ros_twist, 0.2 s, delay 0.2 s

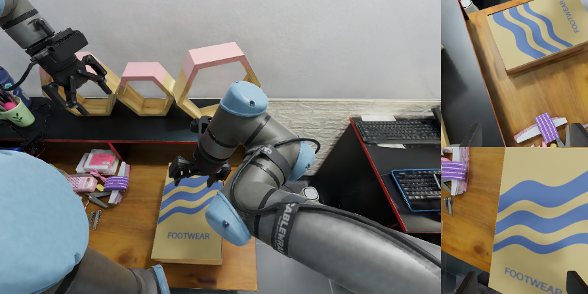R 332 87 265, -7 40 -91, 17 -90 -41, 88. L 498 342 402, -13 -35 -93, -94 34 0, 87. Camera 71 -2 791, 59 2 -80, 2 -100 -1

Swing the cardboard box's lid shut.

finished: true
